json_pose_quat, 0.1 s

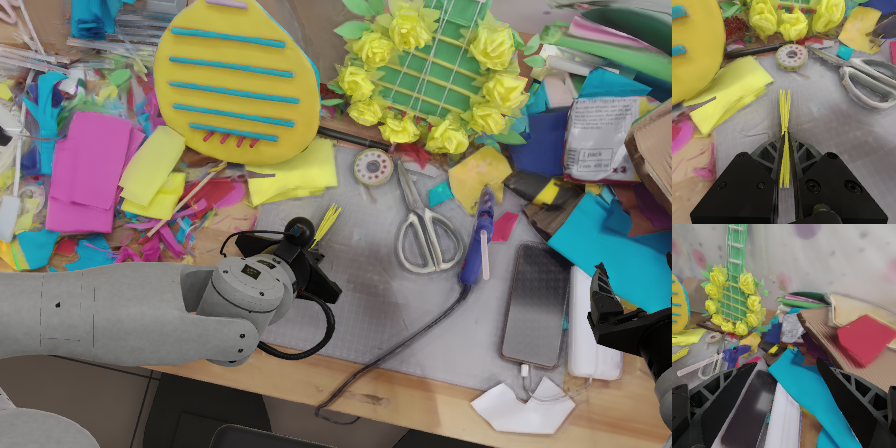R 363 -302 186, 80 23 -56, 28 -96 1, 82. L 348 78 13, 54 -18 -82, -32 -95 0, 6. Camera 103 -9 1058, 26 6 -96, 22 -98 0
{"right": {"position": [0.363, -0.302, 0.186], "rotation": [0.063, -0.873, -0.130, -0.465], "gripper": 0.082}, "left": {"position": [0.348, 0.078, 0.013], "rotation": [0.049, 0.941, -0.155, 0.296], "gripper": 0.006}}

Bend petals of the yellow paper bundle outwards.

{"left": {"position": [0.345, 0.076, 0.015], "rotation": [0.049, 0.942, -0.155, 0.295], "gripper": 0.000}}
